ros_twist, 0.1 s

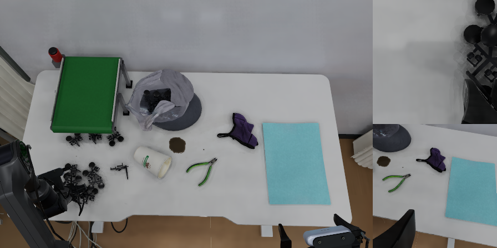R 90 -286 355, 75 9 -66, 16 -99 5, 125. L 227 409 37, 35 17 -92, 39 -92 -3, 22. Camera 43 -4 1116, 37 0 -93, 0 -100 -1

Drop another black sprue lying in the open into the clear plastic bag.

right_twist: {linear: {x: 0.000, y: 0.000, z: 0.000}, angular: {x: 0.00, y: 0.00, z: 0.00}}
right_gripper: {position: 0.125}
left_twist: {linear: {x: 0.003, y: -0.003, z: 0.001}, angular: {x: 0.00, y: 0.00, z: 0.00}}
left_gripper: {position: 0.015}
